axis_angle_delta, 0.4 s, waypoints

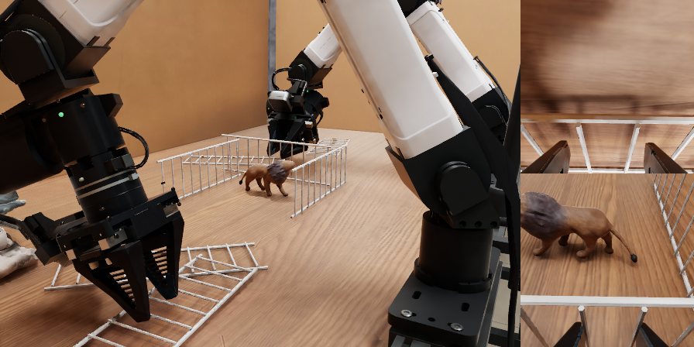R 384 -113 54, -1 90 -44, 100 1 0, 27. L 236 405 19, -39 -5 -92, 9 -100 2, 41. Camera -53 709 243, 49 -84 -24, -87 -50 0

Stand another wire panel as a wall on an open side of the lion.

right position: -0.1 0.0 -0.1; rotation: 0.06 0.88 -0.47 1.1; gripper: 1.7
left position: 0.0 0.0 0.0; rotation: 0.44 0.00 0.90 0.5; gripper: 3.9
